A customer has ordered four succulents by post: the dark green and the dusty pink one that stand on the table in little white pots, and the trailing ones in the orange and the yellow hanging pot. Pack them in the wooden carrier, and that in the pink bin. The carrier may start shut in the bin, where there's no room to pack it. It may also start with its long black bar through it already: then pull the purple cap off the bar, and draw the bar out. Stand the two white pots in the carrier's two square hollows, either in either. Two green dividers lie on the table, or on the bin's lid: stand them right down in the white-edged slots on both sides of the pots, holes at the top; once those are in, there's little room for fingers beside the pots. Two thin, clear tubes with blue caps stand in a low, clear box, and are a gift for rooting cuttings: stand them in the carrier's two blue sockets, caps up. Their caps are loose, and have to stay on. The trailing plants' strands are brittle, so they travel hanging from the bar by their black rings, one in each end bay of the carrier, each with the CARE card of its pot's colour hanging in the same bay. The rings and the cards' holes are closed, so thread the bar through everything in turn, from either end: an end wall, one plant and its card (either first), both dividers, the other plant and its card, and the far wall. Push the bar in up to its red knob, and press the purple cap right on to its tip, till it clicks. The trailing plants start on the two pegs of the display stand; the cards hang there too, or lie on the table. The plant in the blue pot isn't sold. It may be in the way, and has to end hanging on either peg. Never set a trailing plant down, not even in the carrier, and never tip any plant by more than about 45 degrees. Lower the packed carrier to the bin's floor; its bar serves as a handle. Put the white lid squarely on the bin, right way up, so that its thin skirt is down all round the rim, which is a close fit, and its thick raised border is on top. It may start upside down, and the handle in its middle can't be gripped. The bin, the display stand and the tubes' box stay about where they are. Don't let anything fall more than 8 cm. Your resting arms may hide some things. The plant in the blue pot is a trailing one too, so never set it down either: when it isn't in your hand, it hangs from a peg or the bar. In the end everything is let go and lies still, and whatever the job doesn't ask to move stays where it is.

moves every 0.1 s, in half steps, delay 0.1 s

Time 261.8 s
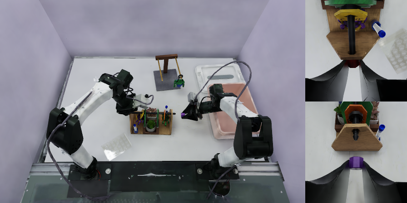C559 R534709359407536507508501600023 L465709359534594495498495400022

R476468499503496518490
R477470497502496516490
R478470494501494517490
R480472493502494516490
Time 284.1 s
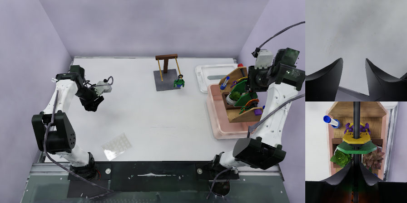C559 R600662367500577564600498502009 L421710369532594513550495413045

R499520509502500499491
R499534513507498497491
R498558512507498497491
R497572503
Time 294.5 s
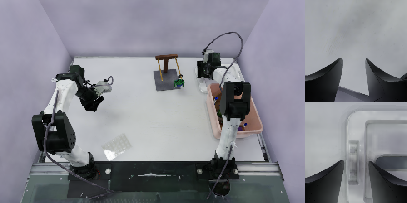C559 R575725436498568573600499504047 L421710369532594513550495413045

R498516510
R499520507
R499522507
R498520505
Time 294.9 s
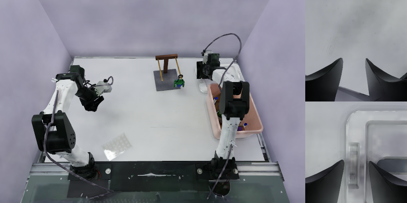C559 R575727437498568573600499504047 L421710369532594513550495413045

R500514504
R499508503
R498504501
hold
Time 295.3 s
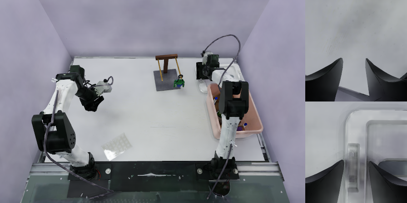C559 R575729438498568574600499504047 L421710369532594513550495413045

hold
hold
R500502500498500501460
R500502500498500501460
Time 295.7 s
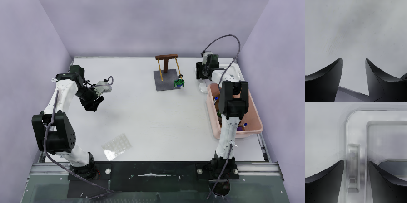C559 R575729438498568574600499504037 L421710369532594513550495413045

R500502500498500501464
R502502499498500501486
R500502500498500501486
R500502500498500501486
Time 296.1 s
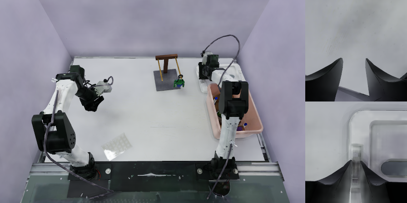C559 R574729438498568574600499504015 L421710369532594513550495413045

hold
hold
hold
hold
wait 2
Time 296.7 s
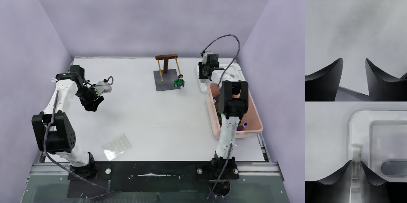C559 R575729438498568574600499504015 L421710369532594513550495413045

hold
R497470497500500500490
R493438499502500499490
R488438498
R484438498
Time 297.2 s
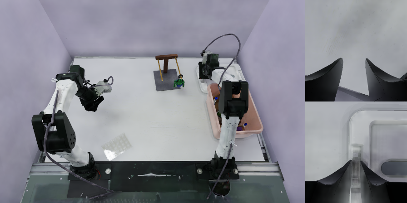C559 R574728438498569572600500504015 L421710369532594513550495413045

R481442501506498500490
R478442505506500500490
R476440506509500501490
R477440507511500500490
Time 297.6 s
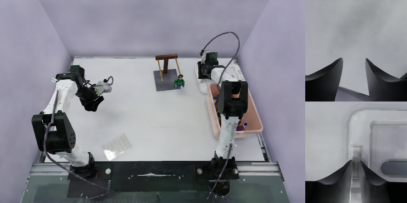C559 R573728436498572570600499504015 L421710369532594513550495413045

R482444510513500499490
R489442511513500499490
R492442512513500501490
R495442513513500501490
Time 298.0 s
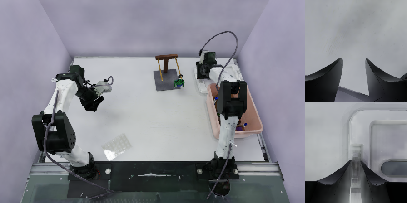C559 R571728436498572569600499504015 L421710369532594513550495413045

R495442513513500501490
R495442513513500501490
R495444513513500501490
R495446513513500501490
R498450516514498498490
R500462515512498497490
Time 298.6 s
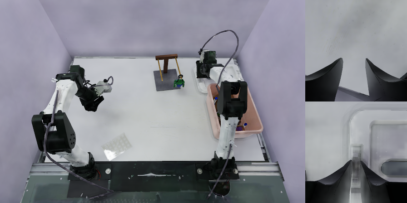C559 R570724436497572570600501503015 L421710369532594513550495413045

R504480514510498498490
R502496510
R502506506
R503508503
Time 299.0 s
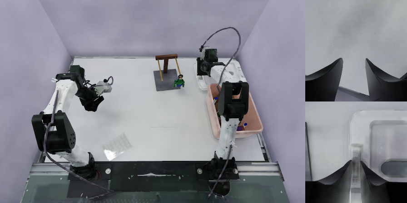C559 R570719438497568573600501503015 L421710369532594513550495413045

R503510501
R503512497
R502514495
R502514495
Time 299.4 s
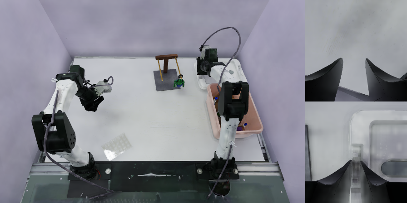C559 R570719438497567574600500504015 L421710369532594513550495413045

R501516493
R501514493
R502512495
R501508497
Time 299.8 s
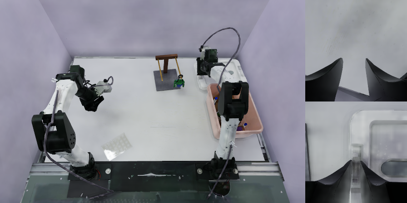C559 R570720438497567574600499504015 L421710369532594513550495413045

R502504499
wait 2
R496484491494500500490
R492464482489500500490
R486426478488500498490
R484386483491500499490
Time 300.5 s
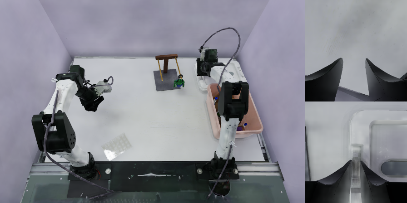C559 R570719436497571571600500504015 L421710369532594513550495413045

R479360485
R477352481
R482376477496504500490
R487402475493508499490
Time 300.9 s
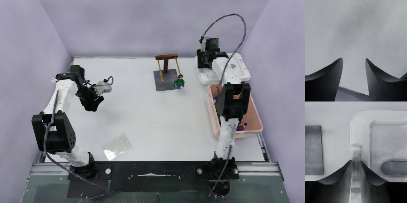C559 R567703438496570572600500506015 L421710369532594513550495413045

R496408458496526500490
R502410443500542500490
R507434428501558502490
R509436423507568501490
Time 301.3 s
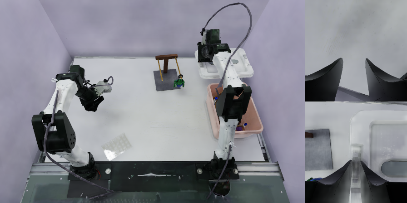C559 R564689433503570572600500496015 L421710369532594513550495413045

R519456414504572500490
R529478412500574500490
R539498417497576499490
R548506417495576498490
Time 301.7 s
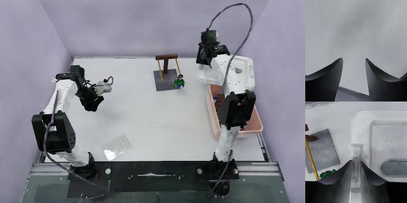C559 R564683423519568571596501473015 L421710369532594513550495413045

R553504419497576497490
R556500421497576497490
R565492423500578496490
R573486426500578496490
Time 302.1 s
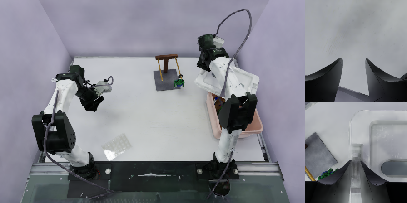C559 R568685415538569561583502445015 L421710369532594513550495413045

R577500431497576493490
R581510434494574490490
R582508438494570490490
R588512440491570489490
